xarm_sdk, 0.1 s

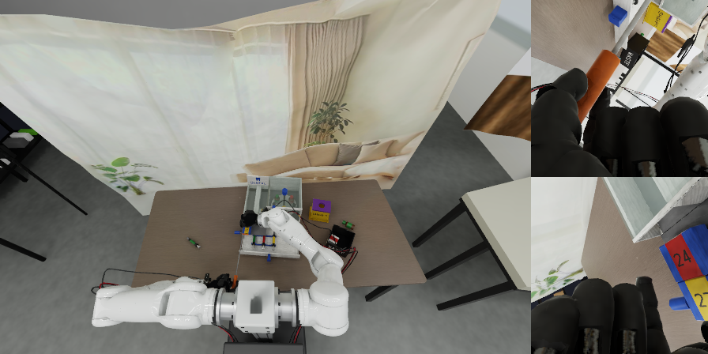R 507 88 130, 40 6 -92, -18 -97 -14, 58, tips -44 -110 200, -18 -183 196, -18 -126 102, 0 -129 94, 5 -127 81. L 156 137 119, 29 -51 -81, 6 -83 55, 16, tips -16 148 188, -7 163 183, -16 121 101, -5 122 92, 9 124 83. Camera -127 -53 1317, 62 3 -78, 1 -100 -3
right.set_servo_cartesian([507.1, 88.3, 129.6, -171.3, -22.0, -14.0])
right.set_gripper_position(526)
right.move_thumb(-43.5, -110.4, 200.2)
right.move_index(-17.6, -183.0, 195.9)
right.move_middle(-18.4, -125.6, 102.3)
right.move_ring(-0.4, -129.0, 93.5)
right.move_little(5.2, -126.6, 81.2)
left.set_servo_cartesian([156.4, 136.7, 119.3, 146.0, -12.2, 12.2])
left.set_gripper_position(152)
left.move_thumb(-15.9, 147.5, 187.9)
left.move_index(-6.9, 162.9, 183.5)
left.move_middle(-16.1, 121.4, 100.6)
left.move_ring(-5.3, 122.0, 91.6)
left.move_little(9.2, 124.2, 83.1)

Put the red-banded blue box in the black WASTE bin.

right.set_servo_cartesian([513.3, 100.5, 127.7, -171.5, -21.9, -14.0])
right.set_gripper_position(546)
right.move_thumb(-43.4, -110.5, 200.2)
right.move_index(-17.5, -182.8, 195.8)
right.move_middle(-18.5, -125.7, 102.3)
left.set_servo_cartesian([144.6, 136.8, 121.5, 145.9, -11.4, 12.3])
left.set_gripper_position(0)
left.move_thumb(-16.6, 147.3, 188.2)
left.move_index(-7.0, 163.1, 183.7)
left.move_ring(-5.3, 122.0, 91.5)
